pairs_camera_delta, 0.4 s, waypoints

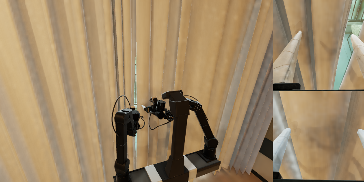R 100 114 1074, -37 -32 87, 93 -13 35, 98. L -58 178 1066, -28 -32 91, 96 -8 27, 70. Camera 929, 0 -94 -34

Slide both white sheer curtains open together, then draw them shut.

R: position x=-17 y=-1 z=-2 rotation rx=+0.1 ry=-0.3 rz=+0.2 | L: position x=+3 y=-6 z=+8 rotation rx=+0.5 ry=-0.1 rz=-0.7 grip=-1
